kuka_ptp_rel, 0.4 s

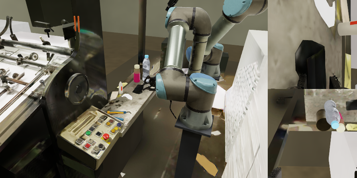R joints 46 -128 110 -96 -71 -40, 372 -366 427, 49 -2 -87, 1 100 -2, 88. L joints 12 -37 119 -172 -35 6, 446 -100 -118, 81 17 -56, 56 1 83, 31. Camera -30 1065 564, 38 -79 -49, -90 -43 0

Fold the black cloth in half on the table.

L: PTP_REL {A1 0.84, A2 -10.53, A3 3.44, A4 5.90, A5 -9.34, A6 1.32}
L: GRIP(32.3)
